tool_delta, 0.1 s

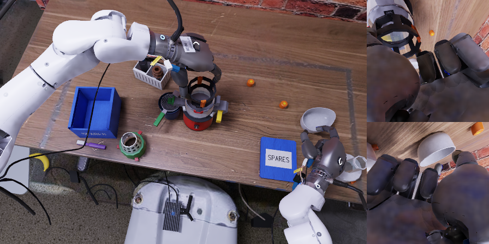R 403 740 258, -8 63 77, -98 8 -17, 26, tips -49 -146 230, -48 -179 231, -20 -138 138, 3 -141 131, 16 -149 122. L 39 608 342, -1 100 -1, 81 1 59, 76, tips -80 129 214, -82 219 214, -36 150 119, -14 155 117, 2 161 108. Camera 810, 0 93 36, 100 0 0

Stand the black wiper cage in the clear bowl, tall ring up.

R503501505502502499499i500499500r500500500 L500500500500500500456i500500500
